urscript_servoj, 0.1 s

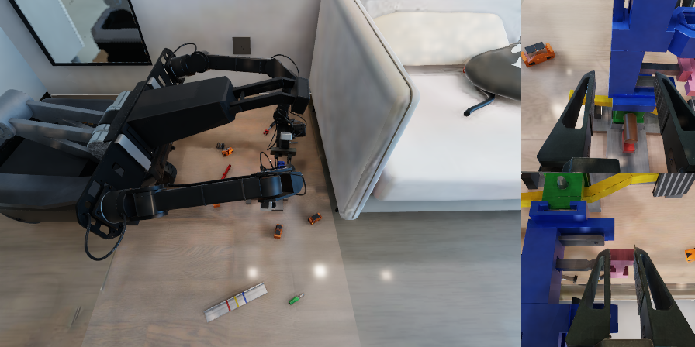R joints 40 95 -58 -22 -9 102, 284 -56 127, -1 50 -87, -100 0 1, 17. L joints -24 107 -79 -24 -52 74, 351 18 145, 1 -97 -25, -100 -2 4, 41. Camera 287 -663 980, -2 61 -79, 100 5 1
servoj([0.7041, 1.6534, -1.0105, -0.3771, -0.1614, 1.7765]) # right
rq_move(212) # right
servoj([-0.4267, 1.8751, -1.3729, -0.4157, -0.9018, 1.2918]) # left
rq_move(151) # left

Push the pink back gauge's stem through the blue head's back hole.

servoj([0.7031, 1.6581, -1.0127, -0.4005, -0.1620, 1.7714]) # right
rq_move(255) # right
rq_move(152) # left
